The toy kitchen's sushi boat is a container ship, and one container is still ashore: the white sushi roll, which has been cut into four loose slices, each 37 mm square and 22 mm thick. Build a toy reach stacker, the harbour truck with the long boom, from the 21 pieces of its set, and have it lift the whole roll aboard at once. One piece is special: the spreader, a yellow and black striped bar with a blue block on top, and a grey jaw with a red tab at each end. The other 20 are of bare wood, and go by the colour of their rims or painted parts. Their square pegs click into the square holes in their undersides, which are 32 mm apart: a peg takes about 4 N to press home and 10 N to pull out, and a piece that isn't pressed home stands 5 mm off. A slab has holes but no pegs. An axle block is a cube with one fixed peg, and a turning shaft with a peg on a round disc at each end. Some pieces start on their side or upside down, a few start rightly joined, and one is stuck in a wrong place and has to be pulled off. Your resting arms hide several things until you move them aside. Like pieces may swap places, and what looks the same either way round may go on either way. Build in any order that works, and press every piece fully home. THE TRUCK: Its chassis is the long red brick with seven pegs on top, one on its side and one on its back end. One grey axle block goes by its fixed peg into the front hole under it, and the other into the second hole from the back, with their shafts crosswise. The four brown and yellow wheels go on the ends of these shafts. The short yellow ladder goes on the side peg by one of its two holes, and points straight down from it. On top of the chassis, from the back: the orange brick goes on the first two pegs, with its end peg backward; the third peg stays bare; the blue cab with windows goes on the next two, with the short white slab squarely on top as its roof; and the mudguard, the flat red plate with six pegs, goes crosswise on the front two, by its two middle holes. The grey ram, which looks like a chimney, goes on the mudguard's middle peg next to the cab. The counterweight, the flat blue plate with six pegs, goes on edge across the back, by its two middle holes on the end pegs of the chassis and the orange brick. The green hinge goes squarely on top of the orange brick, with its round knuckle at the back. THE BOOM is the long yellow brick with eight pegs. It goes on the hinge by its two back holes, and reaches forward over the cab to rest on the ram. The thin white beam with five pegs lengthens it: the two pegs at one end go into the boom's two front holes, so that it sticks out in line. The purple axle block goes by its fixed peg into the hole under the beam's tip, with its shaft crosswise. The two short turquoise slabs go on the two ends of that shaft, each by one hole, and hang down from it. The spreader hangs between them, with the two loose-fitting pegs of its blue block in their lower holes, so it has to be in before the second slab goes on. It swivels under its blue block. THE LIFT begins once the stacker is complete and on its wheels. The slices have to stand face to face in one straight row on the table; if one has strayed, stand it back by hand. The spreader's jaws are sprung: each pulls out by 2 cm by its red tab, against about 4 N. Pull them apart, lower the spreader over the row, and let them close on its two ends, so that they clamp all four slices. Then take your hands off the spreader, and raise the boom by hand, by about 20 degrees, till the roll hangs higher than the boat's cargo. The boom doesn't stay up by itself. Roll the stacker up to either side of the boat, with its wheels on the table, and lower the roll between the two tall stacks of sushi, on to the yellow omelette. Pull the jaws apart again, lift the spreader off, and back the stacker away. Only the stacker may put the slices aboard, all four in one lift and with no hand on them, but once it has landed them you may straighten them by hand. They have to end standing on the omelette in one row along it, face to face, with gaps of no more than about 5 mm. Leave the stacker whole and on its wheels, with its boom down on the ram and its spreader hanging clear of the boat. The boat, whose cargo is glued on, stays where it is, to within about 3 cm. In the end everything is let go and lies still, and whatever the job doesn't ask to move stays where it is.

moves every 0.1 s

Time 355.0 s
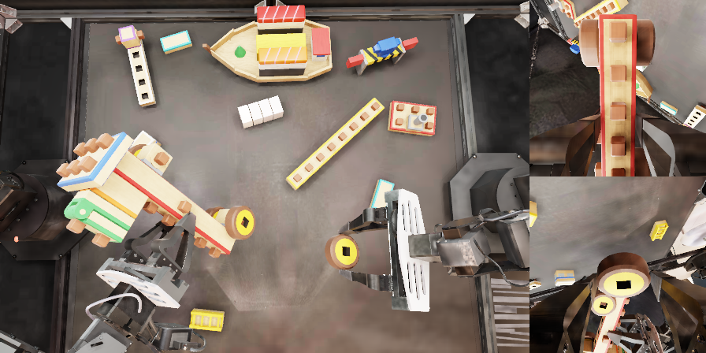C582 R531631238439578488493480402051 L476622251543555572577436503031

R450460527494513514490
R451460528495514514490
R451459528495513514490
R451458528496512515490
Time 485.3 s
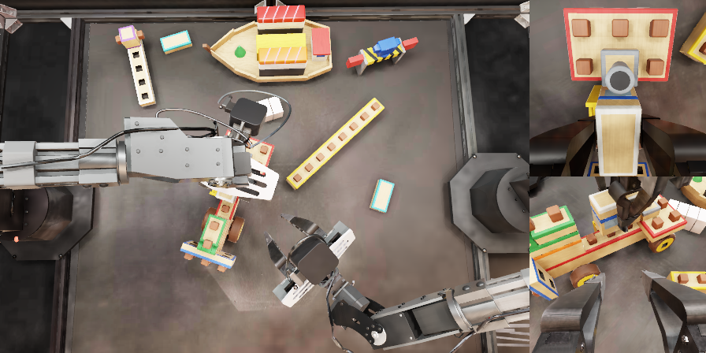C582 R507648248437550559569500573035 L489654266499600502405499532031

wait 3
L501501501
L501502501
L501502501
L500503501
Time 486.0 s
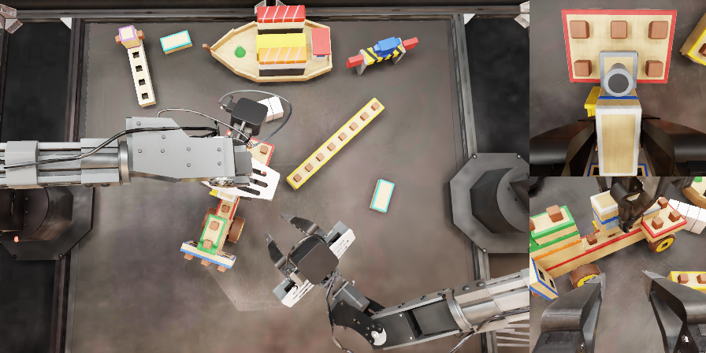C582 R507648248437550559569500573035 L490654266500600502405499532031

L500503502
L500503502
L500502501
hold
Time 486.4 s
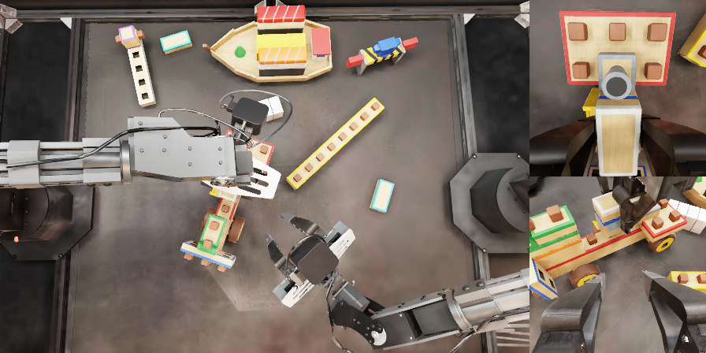C582 R507648248437550559569500573035 L490655266500600502405499532031

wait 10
L499499500
L499497500
L499497500
L499497501
L500498500
L500499500
L500500500
L499501500
hold
hold
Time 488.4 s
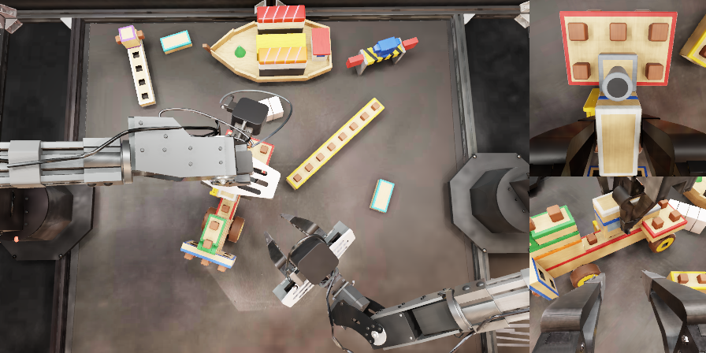C582 R507648248437550559569500573035 L490655266500600502405499532031

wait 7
L500500499
L500501499
hold
L500502500
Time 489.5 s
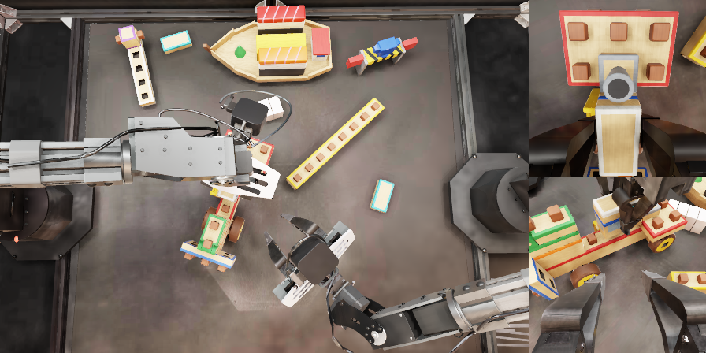C582 R507648248437550559569500573035 L490656267500600502405499532031

hold
L499503500
L499502500
L499502500
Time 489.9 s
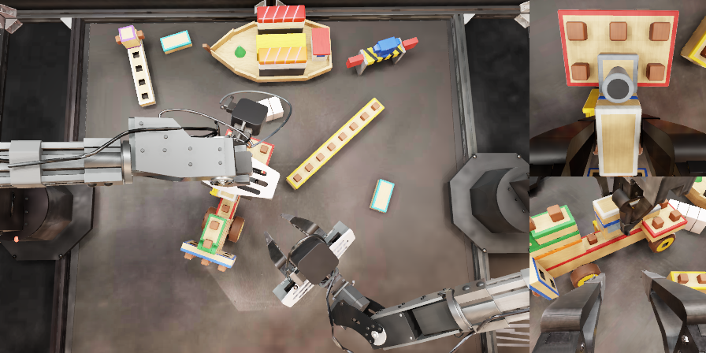C582 R507648248437550559569500573035 L490656266500600502405500532031

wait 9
L500502500
L500504500
L500505500500500501490
L500506500
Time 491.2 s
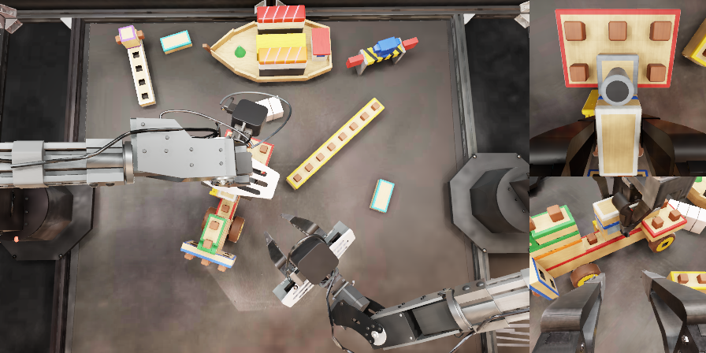C582 R507648248437550559569500573035 L490657266500600502405499532031

L500505500
L500506500
L500508500
L499510500501499502490
L499511500
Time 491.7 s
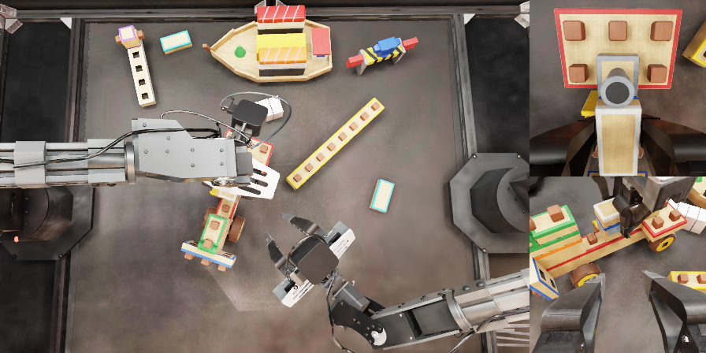C582 R507648248437550559569500573035 L490658267500600502405499531031

L500510500
L499509500
L499508499
L499508499
L499508499
L499508499
L499508499
L499508499
L499508499
L499504499
L499500499
L499500499500500501514
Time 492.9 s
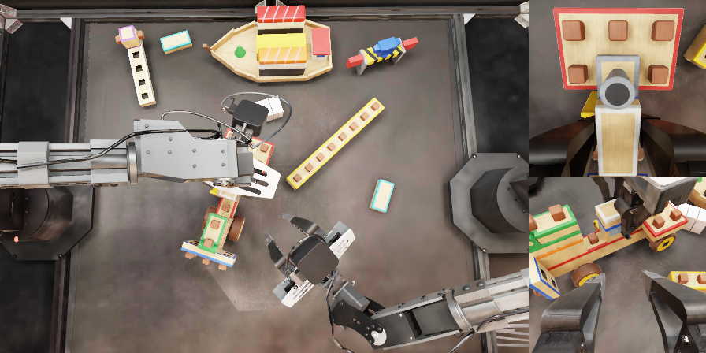C582 R507648248437550559569500573035 L490658267499600503405499531031

L499501499500500501508
L500500499500500501505
hold
hold
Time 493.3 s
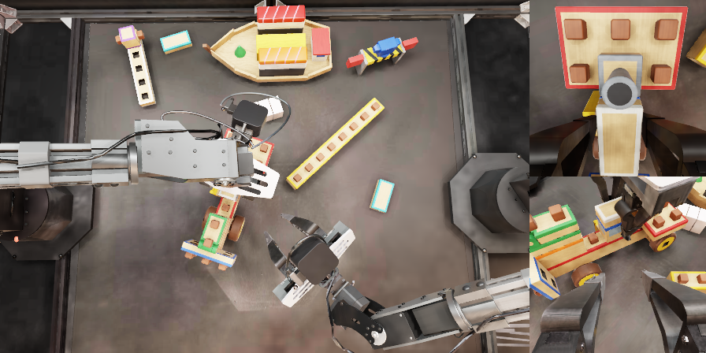C582 R507648248437550559569500573035 L489659267498600502405497531038

hold
hold
L502500499
L502499499
L502499499
L502499499
L502499499
L502499499
L502499499
L502499499
L502499499
L502499499
L501498499
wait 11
R500492500 L500491500
R499483500 L500483500
R505477507498504499519 L501470500500499500515
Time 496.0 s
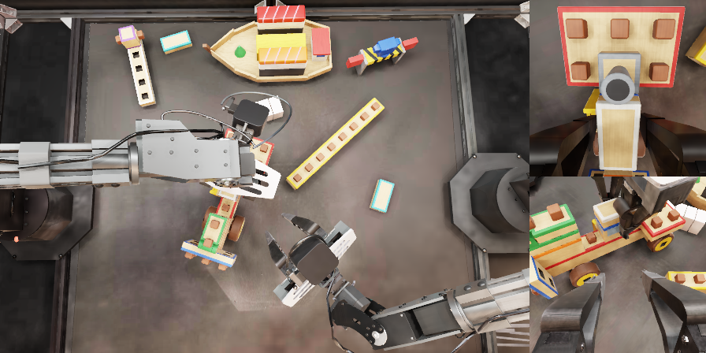C582 R508647248439551560569498572039 L490656267497600502405496531041

R510473513495507499519 L501459499500498499515
R509478511495507500510 L501466500500498498508
R511486515494509499500 L490471508500496498500
R515493518493511497500 L481474516499494498500
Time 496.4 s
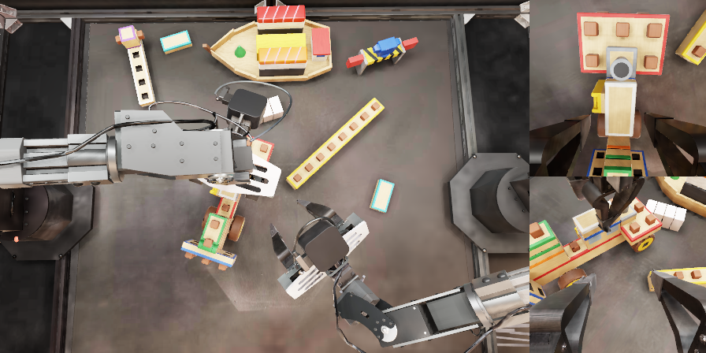C582 R512642253446556563576499565053 L489645267498600502404498529052

R515494517494511497500 L479476518499494499500
R514495516494511497500 L473487525500492500500
R513497514493511497500 L468495526500492500500
R512497514492512498500 L464498529500491500500
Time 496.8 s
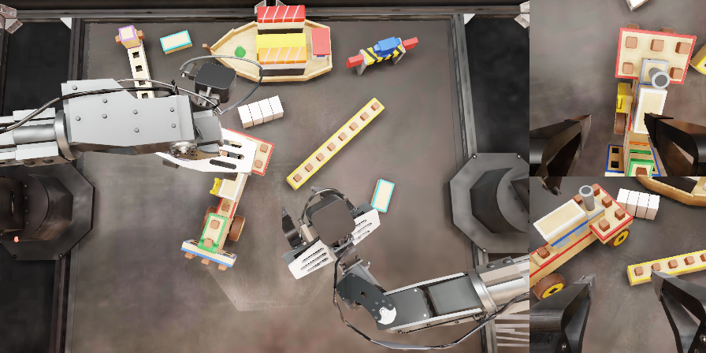C582 R518643260459564566584499554053 L480640274499600502402499520052

R512497515492512498500 L464499531500491500500
R511497514492512498500 L463501531500491500500
R511498513492512498500 L463502529500491500500
R511498512492512499500 L463502529500490500500
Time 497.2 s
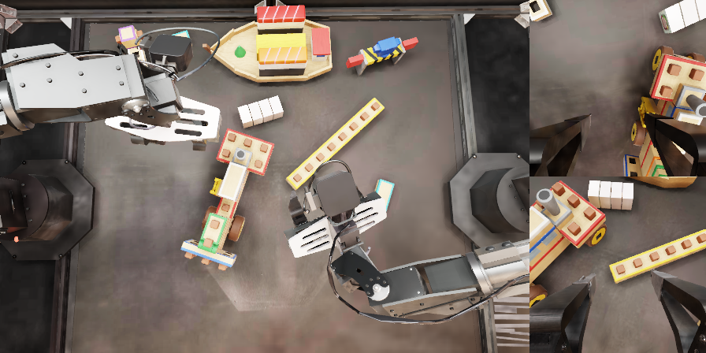C582 R523645265472571565592499540053 L468640283500600502400500509052

R510497512492512499500 L463503529500490501500
R509497511492511500500 L463503528499490501500
R509498512492512500500 L463503528500490500500
R510498511492512500500 L463503528500490500500
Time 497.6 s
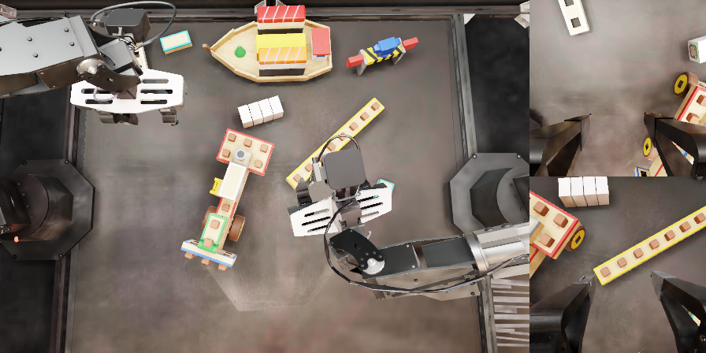C582 R527646270484577562597499526053 L456639292500600502400500498052

R509498511491512500500 L463504527499491501500
R509498511491512500500 L464505528499491501500
R508498511491512501500 L463506527499491501500
R508498511492512501500 L463506526499491500500
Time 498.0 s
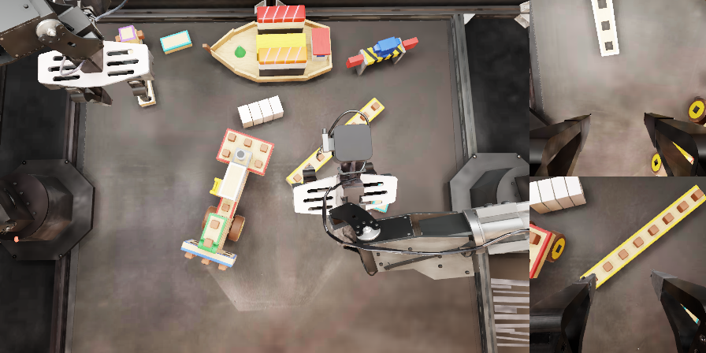C582 R532647275495583556599499511053 L444640302500600502401501487052

R509498511492512502500 L465513525499491500500
R509498511491512502500 L467520524499491500500
R508498510492512502500 L471522521499493501500
R510499512491513502500 L481530512499494501500
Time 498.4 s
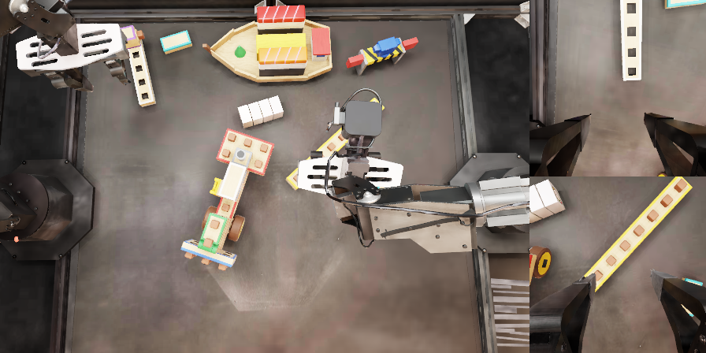C582 R536649279503588548600499496053 L434644310501600503402502478052

R511500513490515503500 L490540504499495501500
R507498510492512503500 L495535500498496501500
R510500511492513504500 L495531499498498502500
R512501512490515504500 L495530499498498502500
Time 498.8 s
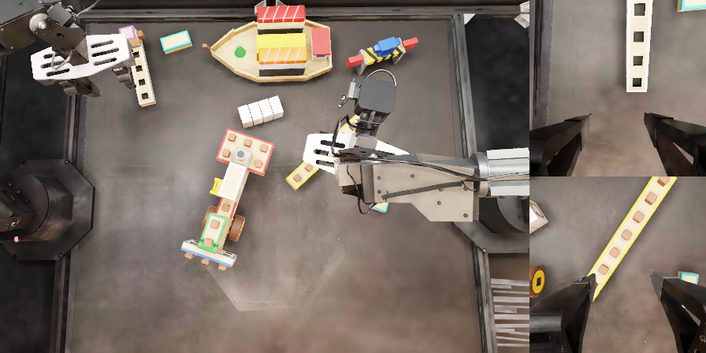C582 R539649283508592537598500480053 L433654311502600503403502476052

R515502516489518505500 L494524499498499502500
R517504519489519505500 L494515499498499502500
R517504518489519506500 L494510498498499502500
R517504518489518506500 L494508498498499502500
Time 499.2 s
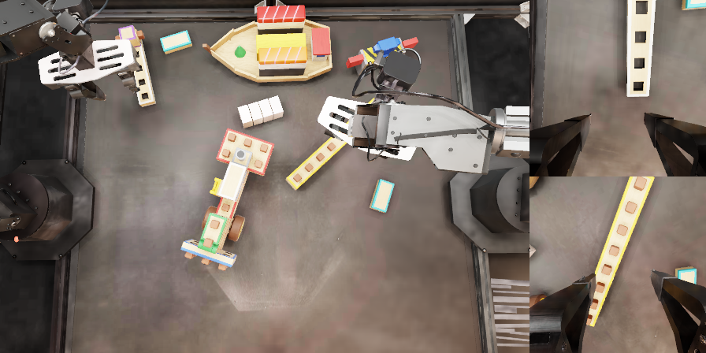C582 R546651290510597522591500458053 L433657311502600503403502476052

R518505519489519507500 L494508499498499502500
R519507520490518507500 L494507499498499502500
R521508522490518508500 L494507499498499502500
R520508522491517508500 L495507498498499502500
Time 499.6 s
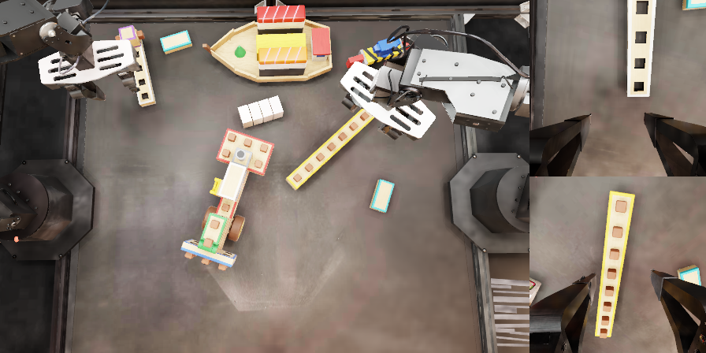C582 R553654299506599508578500438053 L433657311502600503403502476052

R513506515494511506500 L495507498498499502500
R510508511496508505500 L495507499497498501500
R507511508496506505500 L495507499497499501500
R508512510497506505500 L495507499
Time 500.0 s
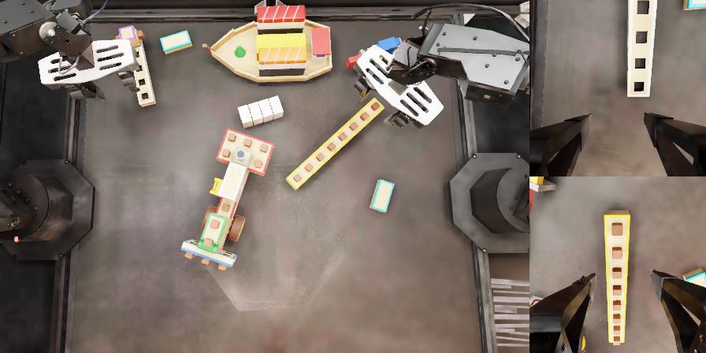C582 R557657304502600502570501429053 L433657311502600503403503475052

R507510509497505504500 L495506499
R504506505498503502500 L495506499
R501507501 L495506499
R499509499 L495506499
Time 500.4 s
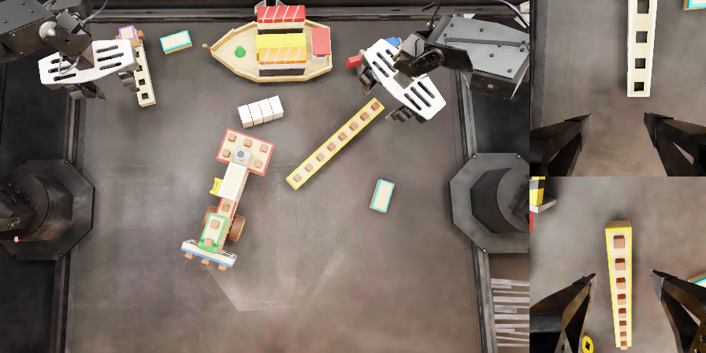C582 R559659306499600501567501426053 L433657311502600503403502475052

R499511498 L495506499
R499511498 L496505498
R499511499 L496505498
R499511499 L496505498
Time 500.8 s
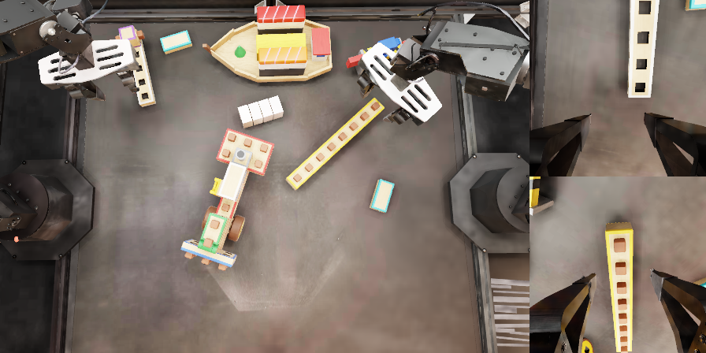C582 R559662306499600501567501426053 L433657311502600502403502475052

R499508499 L496505498
R499505498 L496505498
R499504499 L496505498
R499504499 L497504499
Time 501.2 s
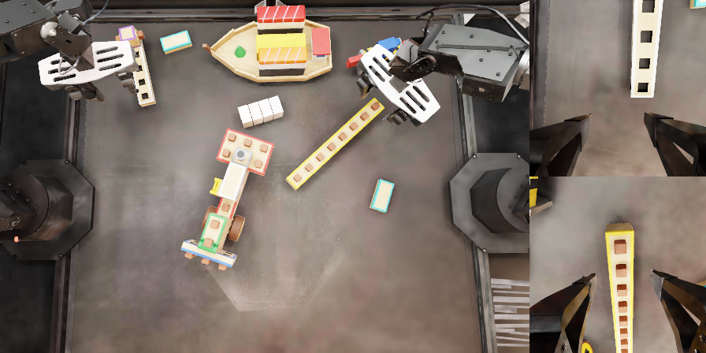C582 R559663306499600501567501426053 L432658310501600501403501474052

R500503499 L499502499
R500503498
R499503499
R499503499
R499503499
R499503498
R499503499
R500502499
R500502499
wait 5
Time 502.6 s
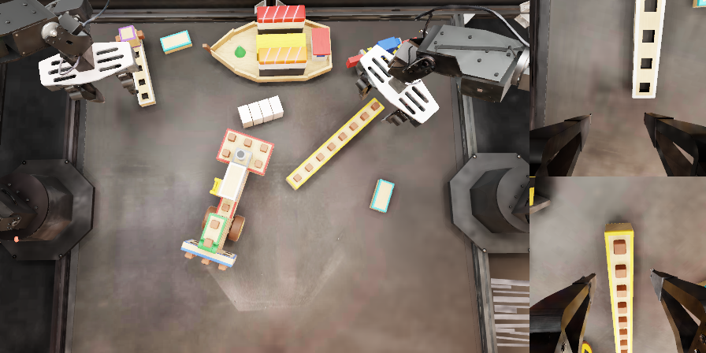C582 R559663306499600500567501426053 L432659310501600501403501474052

hold
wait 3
R500506500 L503504505
R501513500 L507508510
R500522501 L513514517
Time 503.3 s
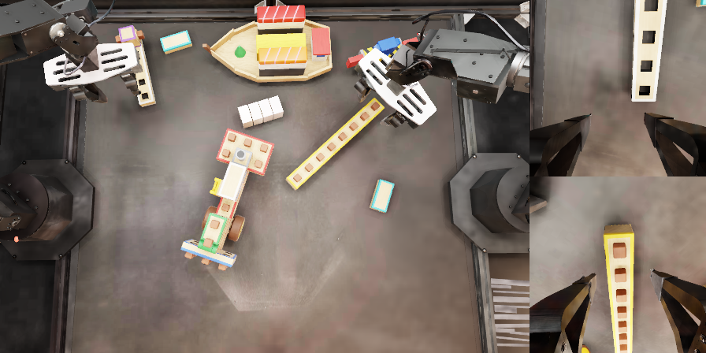C582 R559667305499600500568501426053 L433661311500600500403500474052

R500525501 L516515521
R501518500 L513510517
R501514500 L511509515
R500512500 L509510514
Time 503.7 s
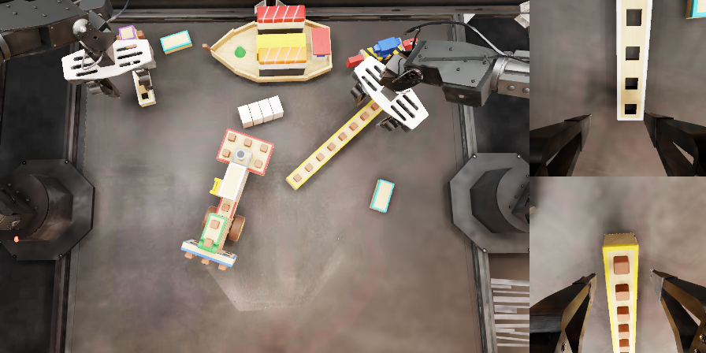C582 R559673306499600500568501426053 L436667316499600499403499475052

R500511500 L509511513
R500509500 L508509512
R500506500 L506504509
R500502500 L504503507
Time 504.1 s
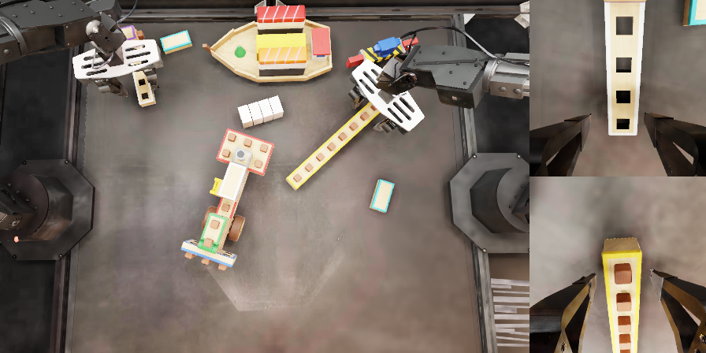C582 R559676306499600500568501426053 L438671318499600499403499474052

L503504505
L502505505
L501505504
L501506503
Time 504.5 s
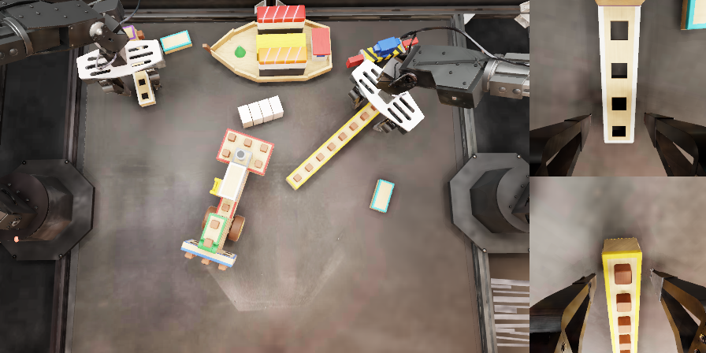C582 R559676306499600500568501426053 L439673319500600500403500474052

L500505502
L500503501
hold
hold
